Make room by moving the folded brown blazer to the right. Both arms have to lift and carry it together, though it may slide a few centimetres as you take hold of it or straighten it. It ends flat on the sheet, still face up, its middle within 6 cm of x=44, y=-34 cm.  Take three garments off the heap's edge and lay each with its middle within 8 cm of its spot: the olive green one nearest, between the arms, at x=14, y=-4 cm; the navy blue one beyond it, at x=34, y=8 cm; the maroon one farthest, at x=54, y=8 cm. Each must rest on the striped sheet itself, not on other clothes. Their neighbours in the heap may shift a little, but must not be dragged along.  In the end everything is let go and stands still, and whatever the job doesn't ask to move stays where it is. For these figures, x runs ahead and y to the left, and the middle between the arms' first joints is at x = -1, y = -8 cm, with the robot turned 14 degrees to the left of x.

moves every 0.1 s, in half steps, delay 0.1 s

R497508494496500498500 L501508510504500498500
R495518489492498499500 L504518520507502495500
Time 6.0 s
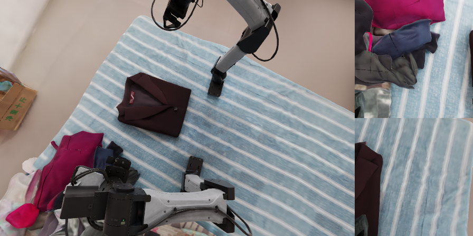C578 R492637382452586515528498596098 L445639233454587514530500596098

R487544475477498497500 L511542545516502486500
R481566462466496498500 L517558571526504481500
R471588443451494498492 L524578602539506473493
R463598430442494501492 L529588619549504470493
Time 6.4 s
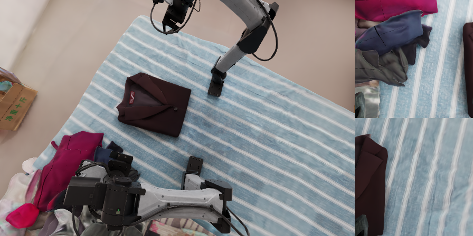C578 R491645379456590506527507596097 L447648239462591520531492595097

R456602421436494502491 L530594631556504467492
R452602417432494504495 L529592640560502467495
R448602416428492505494 L523588642562502466493
R447602414426492505500 L520588647564502464495
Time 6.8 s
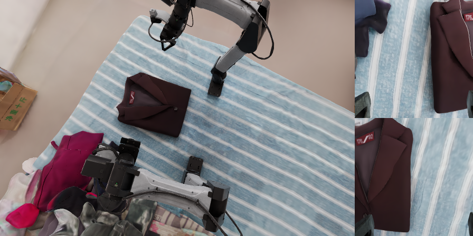C578 R488665369460589478526534590086 L453667257482590540530466589087

R448606418432492504494 L515596639560502467495
R450608417438492505500 L514604631555502469500
R458604433459496509500 L506596602542500481500
R463596446475498511500 L495586579532498494500
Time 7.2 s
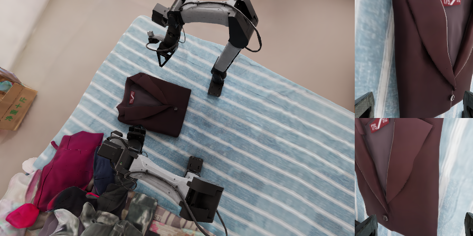C578 R483686358465579450526559576080 L459687275500580560521442578081

R468564466488500514500 L486556554523498503500
R469542478492500513500 L486534538517498506500
R476518489493502511500 L487508528513500505500
R486506488493500507500 L492498519510500503500
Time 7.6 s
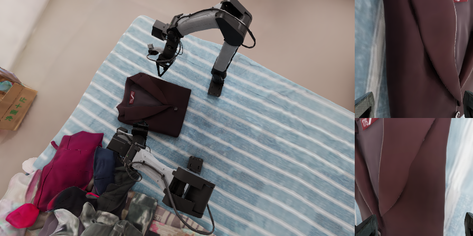C578 R480698354462575446524564573080 L458699281500576565520436574081

R494498487492500503500 L500496514508502499500
R498498486492498501500 L505498509505502495500
R502498484492498499500 L511500507505502493500
R504500483492498497500 L511500507505502493500
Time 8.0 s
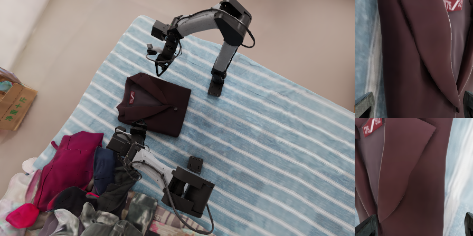C578 R478698354460574447523564573080 L456699283497574567521435573081

R506500485492498497500 L511500505503502494500
R505502489494498497500 L508502503
R505504493 L506502501
R506502497 L504502500
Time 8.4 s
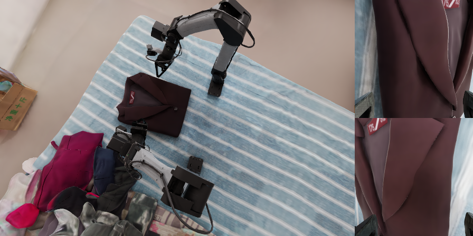C578 R478698353460573444522567571080 L457698283500573569520433571081

R506502497
R504500500
hold
hold
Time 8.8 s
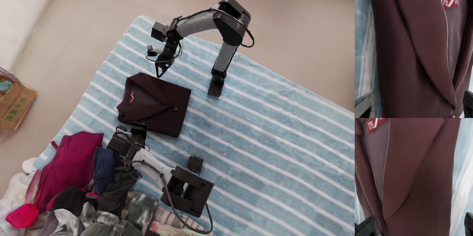C578 R479699352461573443523567571080 L458698284500573569520433571081

hold
hold
hold
hold
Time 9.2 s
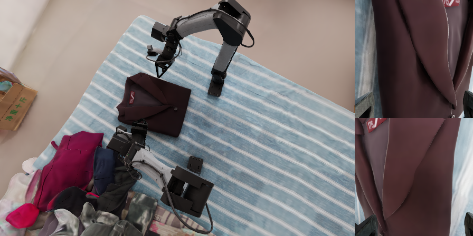C578 R479699352461573443523567571080 L458699283500573569520433571081

R496512500 L500512502
R496526498 L500524504
R495554493 L501546510
R491574491 L498558514500496504500
R484578488502498502500 L494560521503496508500
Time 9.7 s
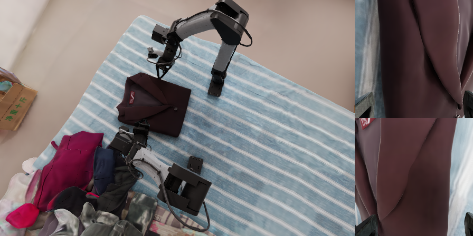C578 R480704351463573443523567570080 L460704284503574568518433572081

R477572491503498506500 L487554526503494510500
R470546485505500509500 L480530535504494514500
R469526480505502509500 L477512541504494516500
R475514479505504507495 L480502537504494514494
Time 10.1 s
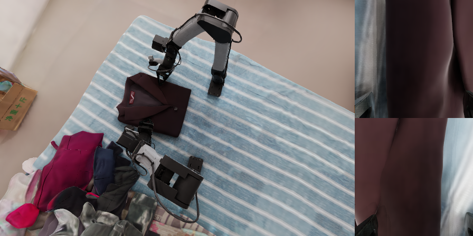C578 R478714347464572441522568570080 L463713287504573568517433572081

R484518482504504502495 L483504526501494510494
R494520499504506498482 L481508510499494508482
R497524508504506498485 L480510504501496508485
R499524508502502500477 L482510502503498508477
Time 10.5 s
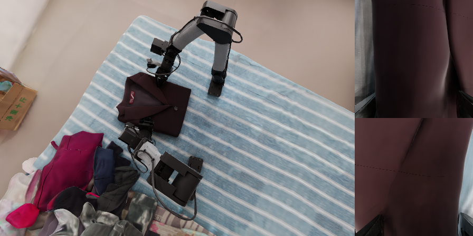C578 R476715346462573443521567571065 L462714290502574567517434573065

R501524506500500500484 L482510502505500507484
R502526504500498500460 L482510502505500507460
R506530501502496498460 L486516500503500508460
R507526495502494498460 L490512503501502508460
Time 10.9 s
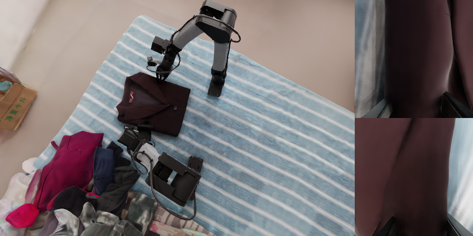C578 R476715348460572443523568569037 L461715288501573568515433572038

R507524489504492498467 L493510509501504510466
R507520487506492497469 L493506511501504510467
R507518487506492497469 L493504509501504510468
R507502487506492497469 L493488509501504508468
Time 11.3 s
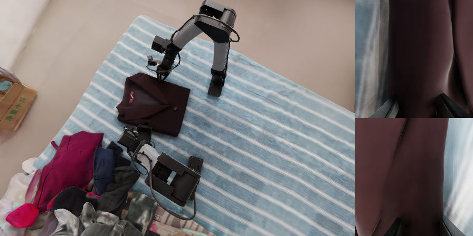C578 R476716349459571443523569569031 L461715288500573568514432572033

R507484487506492497490 L493470511501504508490
R507454489504492498490 L493442513499504508490
R505428491504492500490 L494416515501504508490
R509406505502494502471 L494396531501506508470
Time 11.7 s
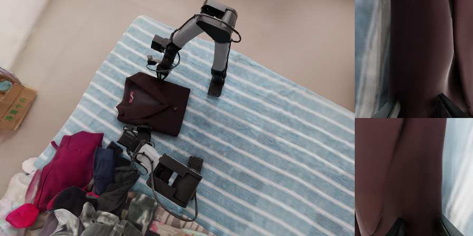C578 R476713349460573444524567570028 L461713287500574567514433573030

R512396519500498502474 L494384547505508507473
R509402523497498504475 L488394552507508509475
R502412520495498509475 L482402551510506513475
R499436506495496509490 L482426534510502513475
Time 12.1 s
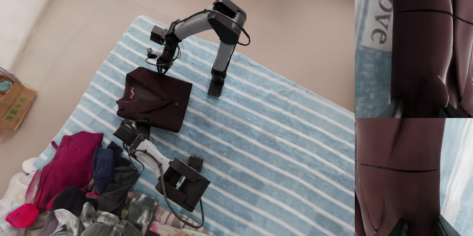C578 R478703353463576446527564572026 L462703292504576565516435574026

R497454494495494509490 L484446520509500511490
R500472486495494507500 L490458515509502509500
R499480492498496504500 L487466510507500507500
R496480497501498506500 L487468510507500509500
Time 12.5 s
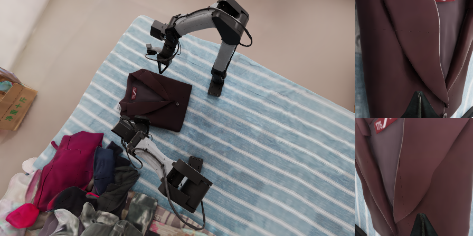C578 R478698354462574444525566570000 L462699294503575566518434573000

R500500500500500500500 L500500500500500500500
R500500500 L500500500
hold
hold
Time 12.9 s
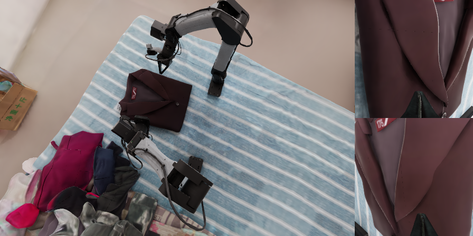C578 R479698353463574443525567570000 L462698294503575566518434573000

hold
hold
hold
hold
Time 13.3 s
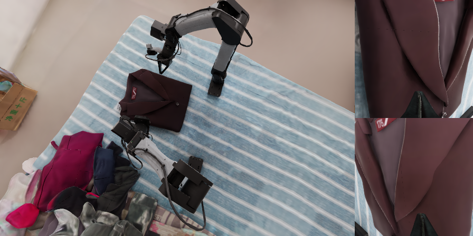C578 R479698353463574443525567570000 L462698294503575566518434573000

hold
R503506506500500500540 L498506498500500500540
R503512512500498500540 L497508494500498502540
R504518518500498502540 L497514490502498504540
R504524520500496500540 L497518488502498504540
R505530522500496500534 L498522486502496504533
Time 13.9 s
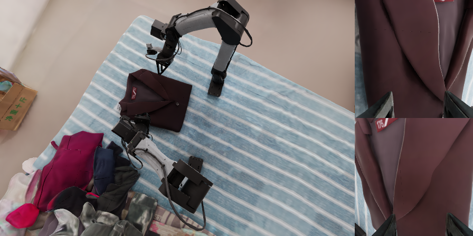C578 R479698354462573444523566571055 L462699294503575567518434573056

R504534520498496500515 L494518487503496506514
R504534518 L495520491505496507500
R504534514498496502500 L493520491505496507500
R503552506 L494536497505496507500
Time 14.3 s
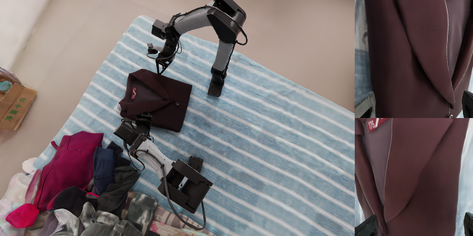C578 R479701357462573443522566571079 L462701293502574567517434573079

R500566500 L492550501503498506500
R497572492 L495562511
R492570485 L500568518
R483546478 L503546528
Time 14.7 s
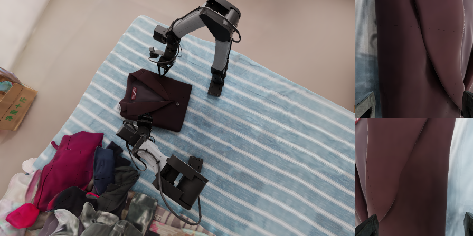C578 R480710357464573442522567571079 L462709293501574568517433573079

R480528470 L502526536503498506500
R481518476500502502494 L497512529503496508494
R486516486500504500494 L492510519501494508494
R495520491500502500482 L494510515503496508482
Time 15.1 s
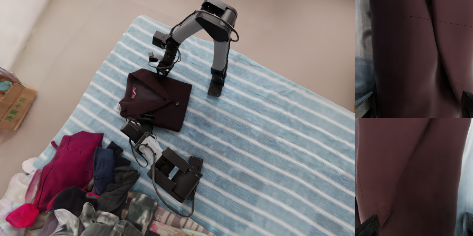C578 R478714354463573443521567572076 L463714296501575566516434574076

R497522492498498500485 L493510513505500507485
R501522492496496500478 L495510511509504507478
R501520490492496501485 L495510513511506507485
R503520488490494501460 L497508512513506507460
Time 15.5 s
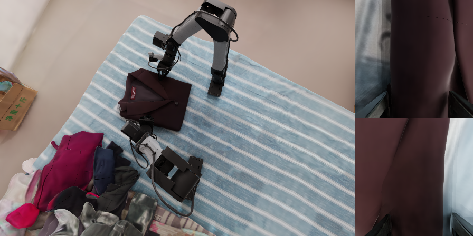C578 R478716356461576447523563574051 L462716294498577564514437577051

R504520485488494501460 L500508514513508507460
R506522485492492499466 L501510510509508507466
R508518481494492497474 L503508512507508507471
R508516481496492497474 L503506512507508507471
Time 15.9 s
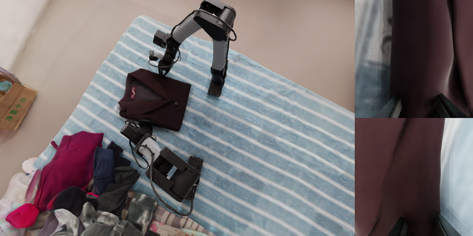C578 R477716357460574446523565572026 L462716294498575566514435575029

R508516481496492497474 L503504512507508507471
R508516481496492497490 L503504512505508507490
R508516481496492497490 L503504512505508507490
R508516481496492497490 L503504512505508507490
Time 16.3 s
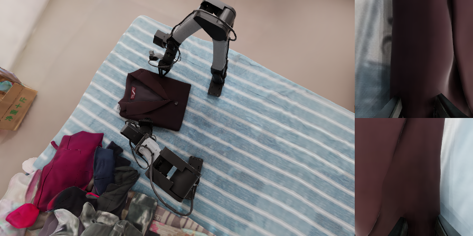C578 R477716357460574446523566572026 L462716294498575566514435574029

R508516481496492497490 L503504512505508507490
R508516481496492497490 L503504512505508507490
R508516481496492497490 L504504514505508507490
R508516481496492497490 L503504512505508507490
R508516481496492497490 L503504512505506507490
R508516481496492497490 L504504514505508507490
R508516481496492497490 L504504514505508507490
R508516481496492497490 L504504514505508507490
R508516481496492497490 L504504514505508507490
R508516481496492497490 L504504514505506507490
R508500481496492497490 L504490514505506507490
R508486481496492497490 L504476514505508507490
R506456483496492498490 L504448514505508507490
R506428483496492498490 L504420516505506505490
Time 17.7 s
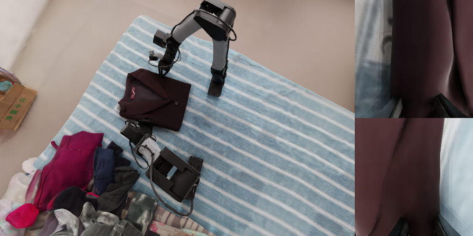C578 R477716357460574446523565572025 L462715294498575566514435574028

R508404497496494498476 L504396530507508505473
R511396509494496499480 L504386546507510505477
R512410513492498499482 L500396552509510507478
R511422511490498501482 L498408551511508507479
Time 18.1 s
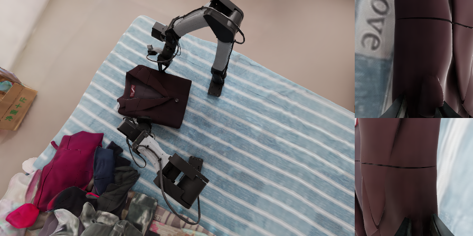C578 R478704360461576448524563574018 L462705296500576564515436576022

R510446497490496501482 L500436534511506507490
R507464487488494503490 L501454524511504507490
R502470484491494505490 L496460521511504509490
R498472486491496507490 L491458523513504510490
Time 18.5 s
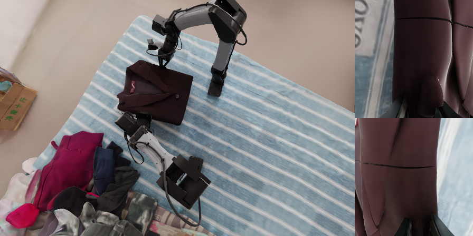C578 R480700362463576447526563573018 L463700299502577563515437576022

R494472487491496507490 L487456524516504512490
R493470489491496509490 L487454526516504514490
R493472489491496507490 L485456526516504514490
R494476487491498507490 L487460524514504512490
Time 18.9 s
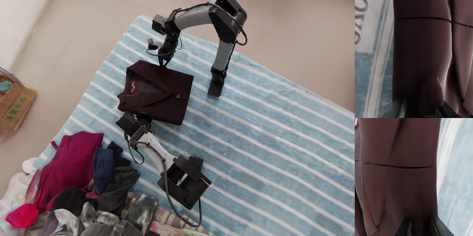C578 R480699362463576447525563573018 L464699299502577564515437576022

R498484484491498505490 L488472520511504509490
R502490482490498503490 L492484517509504507490
R502494480488498501490 L494488515509502505490
R502496480488498499490 L494488515509502505490
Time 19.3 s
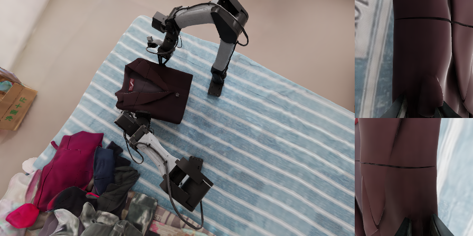C578 R479697363461576448523563574018 L463697300500576565517436575022

R502496482490498499490 L493488513507502505490
R502496482490498499490 L495490513506502503490
R502496482490498499490 L495490513506502503490
R502496482490498499490 L495488513506502503490
R502496482490498499490 L495490513506502503490
R502498482490498499490 L495490513506502503490
R502496482490498499490 L495490513506502503490
R502496482490498499490 L495490513506502503490
R502498482490498499490 L495490513506502503490
R505496491490498499490 L495488527506504503490
R506496503490500499490 L495488539506504503490
R514494535490504499490 L495488573506508503490
R521496558490506497490 L496494601506510499490
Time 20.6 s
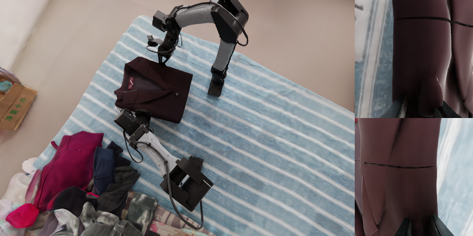C578 R479696365459575449523563574018 L462695302500575566520435574022

R527500577489508495490 L499504625504512498490
R532506581487508493490 L504510631501514494490
R534508581487508493490 L508516632501512494490
R538510578485508492490 L512520630499512492490
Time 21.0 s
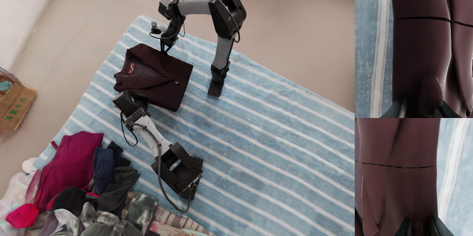C578 R481695382453575454527562573018 L460692321502573568528434570022

R539516574483506490490 L515528625495512491490
R541520572481506490490 L517536623493512491490
R543526569480506488490 L519544621493512489490
R544530565478506487490 L522552616491512489490
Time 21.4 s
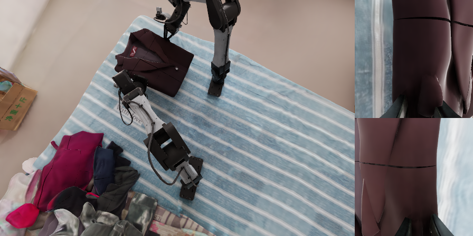C578 R485695402447574459531562572018 L459692343507571570534433566022

R544538561478504485490 L523560610489510489490
R543546557478504485490 L525566606489508489490
R543558541476502483490 L526578585489506489490
R542566527476500483490 L527588569487506490490
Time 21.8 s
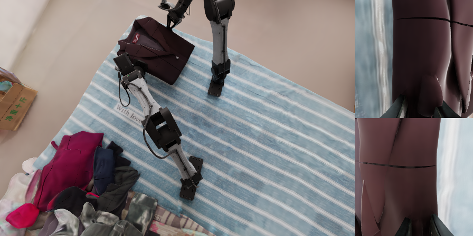C578 R488698421443573463534563570018 L458695363511570570538432562021

R536570502476498481490 L525592539487502490490
R532572484478496481490 L522594519487500490490
R528568468478494481490 L523588503487498492490
R524568467482494482490 L520582502489498493490
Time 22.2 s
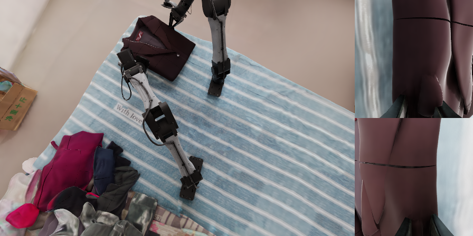C578 R490705428442572462535564568018 L459703370514572568538432563021

R524558467482496482540 L519568504491500495540
R524548467484496482540 L521560504493500495540
R528546468485496480540 L520560498491500495540
R534552484493496475514 L514572480483498492511
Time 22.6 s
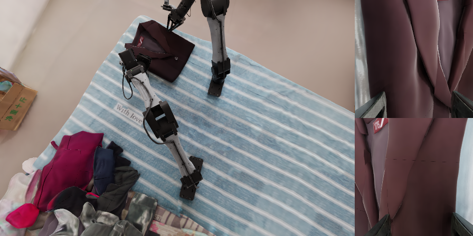C578 R489706425440568457532569565058 L460704373514569571539430560062

R537556487495496472508 L513576476481496490505
R539558489497496472500 L513580472477496491500
R537556489497496472500 L513580470477496491500
R537552489497496472500 L513574472479498490500
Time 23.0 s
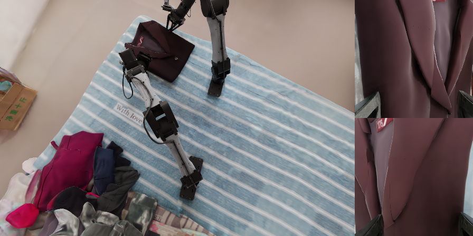C578 R489707425439566456531570564069 L459704374514568572540430559070

R535540490497496474500 L515562474481498490500
R529526492499496478500 L516538482487500492500
R524516495502496482500 L513512490493500495500
R520512500502498486500 L509500493
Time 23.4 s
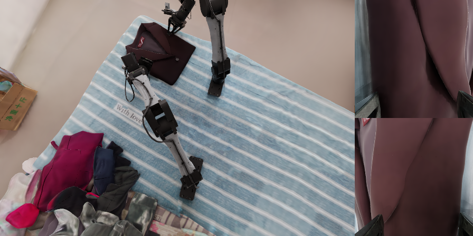C578 R491712423444569454535570562069 L460713371515573567537433564070

R515510504505498489500 L505500493
R509506507505500493500 L503498494
R504504514508500497500 L500494496
R500502516508500501500 L496494497
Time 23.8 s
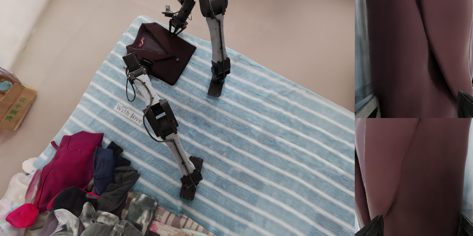C578 R493713421449571451539569561069 L462714371516573566536433565070

R496500519508500503500 L492492497
R496500519508500503500 L490490497
R494500519509500505500 L490490499
R494500519509500505500 L490490499
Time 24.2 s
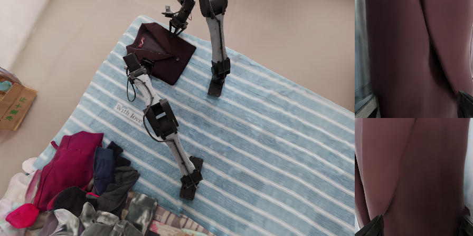C578 R494713421450572451539569561069 L463714371517574565536433565070

R496498517508500503500 L488492499
R495498513506500503500 L488492499
R497498508 L488490499
R498498504 L490492499
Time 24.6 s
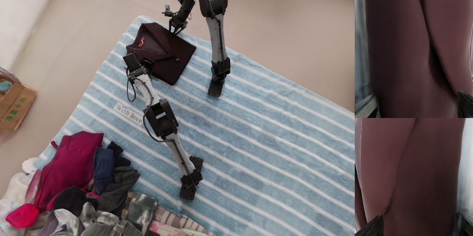C578 R493713422449572453538567563069 L463714371517574565536433565070

L492492499
L494492501
L494492501
L496492500
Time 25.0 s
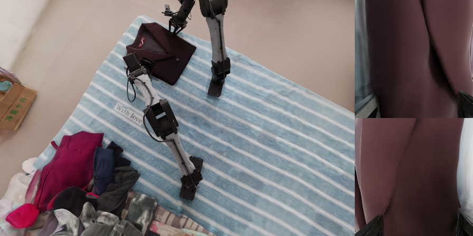C578 R493713423449573454538567563069 L463714371517574565536433565070

R505492507 L491486491
R510484517 L488480481
R523466527 L479466460
R538454532498502498500 L469454445
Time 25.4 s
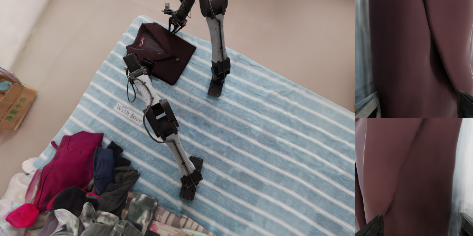C578 R492711426448573456537566565069 L463713369518574565535434566070

R552432512505504493500 L471436425
R557416489513504492500 L480422414505502505500
R561394468523506489500 L495414390504504503500
R560368467531506492500 L503410377504506503500
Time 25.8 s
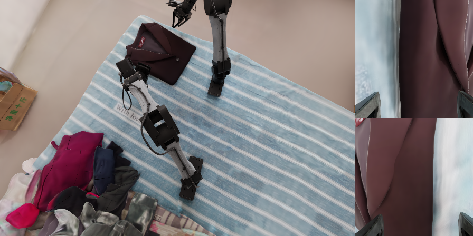C578 R499703430448576461540562567069 L460703356516575565534434568070

R557368471535508492500 L504430365493522511500
R557386473529510492500 L499454359480538521500
R549426474517508490500 L502484347465554528508
R539454475509508491500 L511510325451566530508
